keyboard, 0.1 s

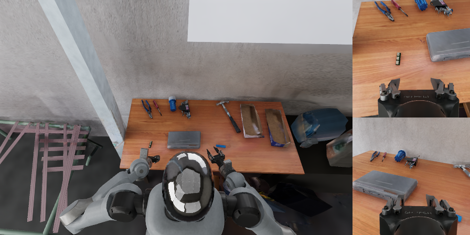R 220 1232 568, -30 42 86, 94 -1 34, 47. L -156 1226 523, 12 80 59, 99 -3 -15, 70. Camera 1343, 0 83 55, 100 1 0

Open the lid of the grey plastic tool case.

R> a6 f3 s1 x4 L> d6 f2 w2 x3
